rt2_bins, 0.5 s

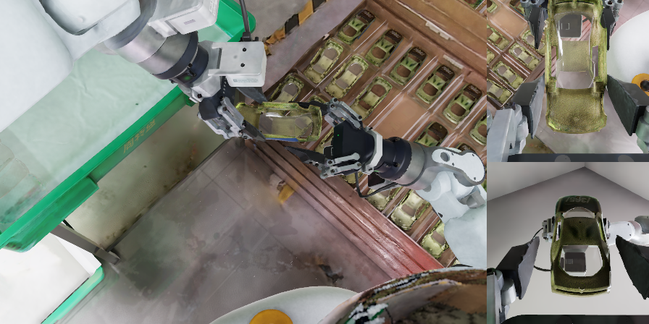R 370 -103 639, 40 81 43, -90 43 2, 68. L 386 -63 655, -25 -52 -82, -91 43 1, 53. Camera 136 52 1213, 33 -12 -94, -33 -94 0

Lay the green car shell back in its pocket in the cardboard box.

0 127 125 131 61 159 124 67 128 128 128 128 128 128 222
